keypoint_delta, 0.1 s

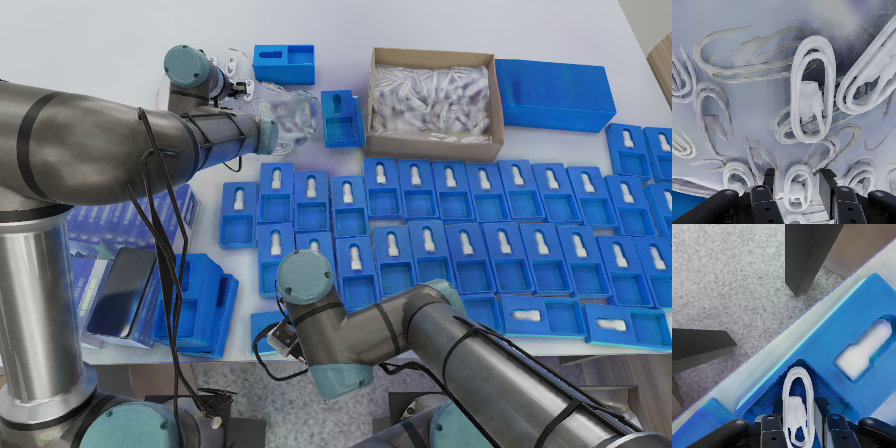R -36 827 180, 0 100 0, -79 0 61, 28. L -275 803 772, -1 82 57, -100 0 -2, 40. Camera 849, 1 90 44, 100 -1 0

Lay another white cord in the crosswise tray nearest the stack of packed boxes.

R500500500511500492489500508 L500500500539499501459499499
